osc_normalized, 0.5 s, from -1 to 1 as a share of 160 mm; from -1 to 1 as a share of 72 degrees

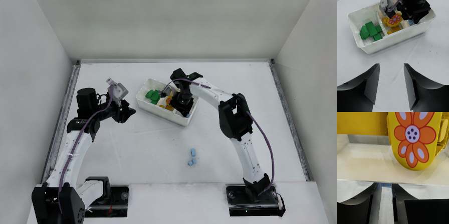R 387 -43 29, 4 21 -98, 92 -39 -5, 15. L 305 192 218, 61 -71 -36, -75 -66 2, 41. Camera -173 42 969, 52 -1 -86, -1 -100 0

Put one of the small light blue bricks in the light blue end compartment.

[0.000, 0.001, -0.004, -0.002, 0.002, -0.003, 1.00, 0.000, 0.000, 0.000, 0.000, 0.000, 0.000, 0.15]
